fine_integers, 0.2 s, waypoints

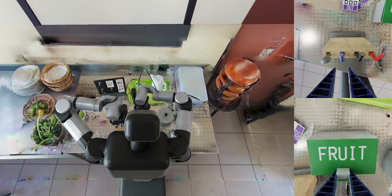R 342 -23 95, 1 1 -100, 19 -98 -1, 22. L 215 128 215, 7 2 -100, 27 -96 0, 25. Camera -162 -31 1309, 47 -2 -88, -1 -100 2
34198,-2348,9510,-31185,-3008,-180,2228,21534,12768,21545,-30988,-4254,-1146,2490

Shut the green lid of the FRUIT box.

33969,-2410,9081,-31206,-3030,-116,2016,21577,12813,21593,-30977,-4261,-1151,2378
